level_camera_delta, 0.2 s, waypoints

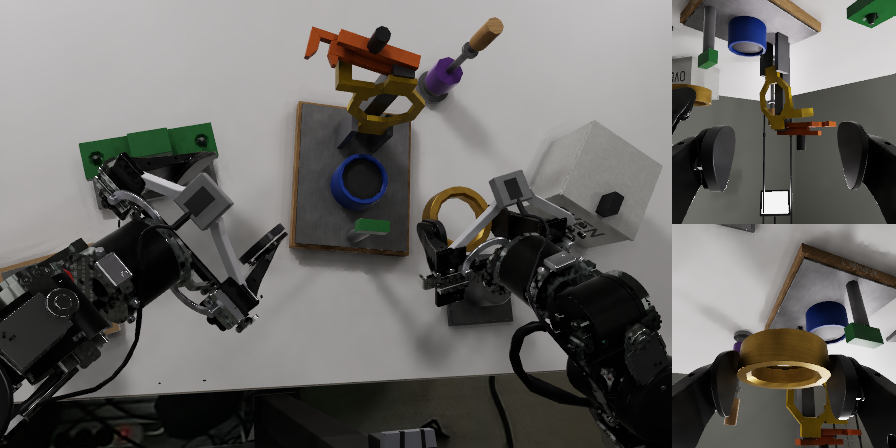R 281 571 115, -15 79 60, -96 3 -28, 71. L 43 507 113, 64 47 61, -69 0 73, 80. Camera 707, 24 95 18, 97 -25 0

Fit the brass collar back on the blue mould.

R420510560515511505483 L494498498499499501500
